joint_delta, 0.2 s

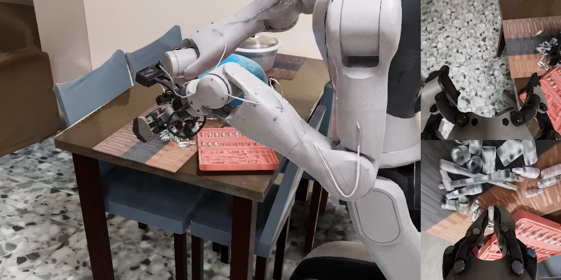R joints -3 -103 -50 -27 97 56 26, 501 -18 15, 0 0 -100, -61 -79 0, 8. L joints 89 -84 -94 -127 77 -7 -65, 454 250 200, 80 -11 -59, -14 -99 0, 121. Camera -76 1111 729, 35 -79 -50, -92 -40 1

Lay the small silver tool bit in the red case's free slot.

R537520517443526510466492
